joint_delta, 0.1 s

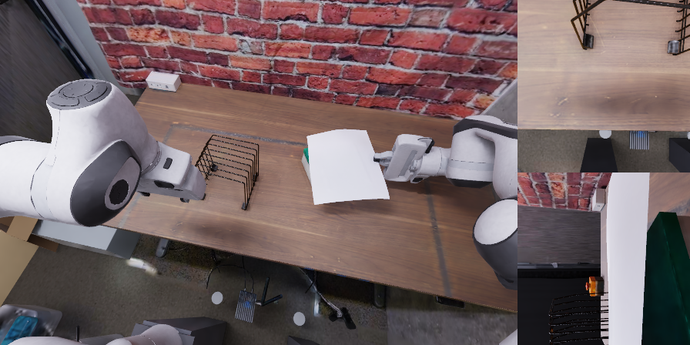R joints -26 48 6 -89 64 88 -4, 634 -288 157, 3 98 -21, -1 -21 -98, 2. L joints 0 -39 0 -158 -1 119 45, 330 248 311, 0 -2 -100, 1 -100 2, 78. Camera 146 4 791, 50 9 -86, 19 -98 0

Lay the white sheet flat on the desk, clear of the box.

R472449489413516516466498
